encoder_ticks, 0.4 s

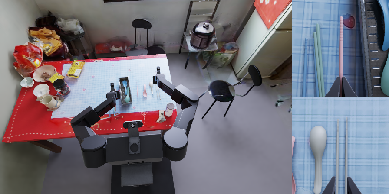R joints -66 28 76 -69 -74 -39 58, 623 -208 126, 43 0 -90, 0 -100 0, 13. L joints 47 -29 -64 90 56 54 -59, 537 169 78, 51 -2 -86, 3 -100 4, 2. Camera -181 -47 1259, 50 -3 -87, -8 -100 -1
1293,2365,2916,1264,1202,1605,2703,13,2585,1716,1314,3070,2684,2662,1382,2

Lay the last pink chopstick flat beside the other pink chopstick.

1293,2365,2916,1264,1202,1605,2703,14,2597,1692,1311,3080,2679,2661,1379,0
